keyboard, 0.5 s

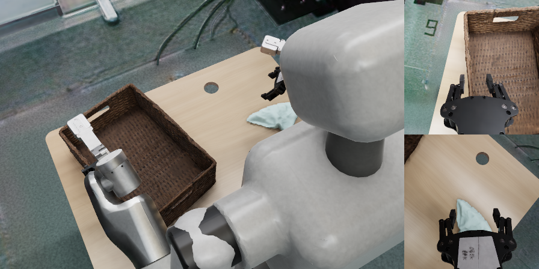R 180 950 767, -55 80 26, 34 -7 94, 70. L -280 932 507, -42 75 51, 77 0 64, 42. Camera 1100, -1 84 54, 100 2 0

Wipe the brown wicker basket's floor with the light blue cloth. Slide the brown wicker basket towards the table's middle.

R> a2 f35 s10 k3 q12 l6 L> a3 f5 s6 k1 q1 l1 x1
